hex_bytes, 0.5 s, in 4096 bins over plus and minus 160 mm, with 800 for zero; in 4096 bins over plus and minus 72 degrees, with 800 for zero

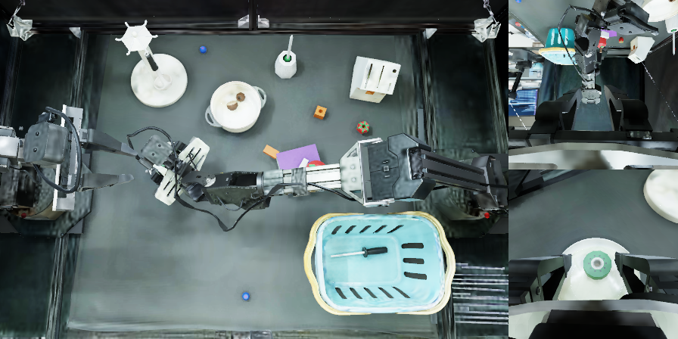R -208 818 195, -63 64 44, 56 -1 83, 47. L -199 560 126, 89 45 -1, 0 0 100, 31. Camera 850, 0 98 21, 100 0 0

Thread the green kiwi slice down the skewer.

7DB80782C8008008003658008008008008008007EA
